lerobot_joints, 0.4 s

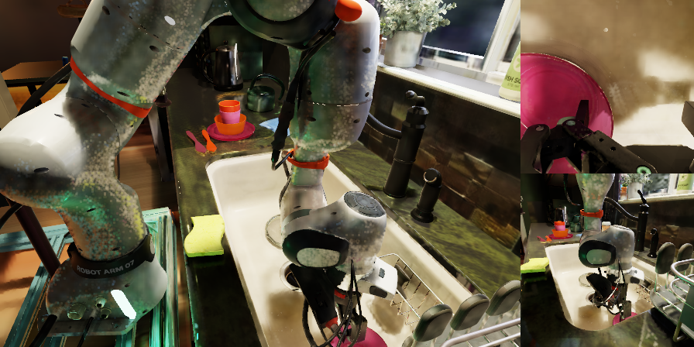R joints -12 40 1 -141 4 181 -21, 420 -86 -187, 0 0 -100, -9 100 0, 88. Camera 163 -428 454, 19 83 -52, 97 -23 0
{"j1.pos": -11.6, "j2.pos": 40.2, "j3.pos": 0.7, "j4.pos": -140.5, "j5.pos": 4.2, "j6.pos": 181.4, "j7.pos": -21.3, "grip.pos": 100}

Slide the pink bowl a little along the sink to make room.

{"j1.pos": -8.4, "j2.pos": 41.7, "j3.pos": 0.6, "j4.pos": -139.9, "j5.pos": 6.0, "j6.pos": 182.6, "j7.pos": -19.9, "grip.pos": 100}
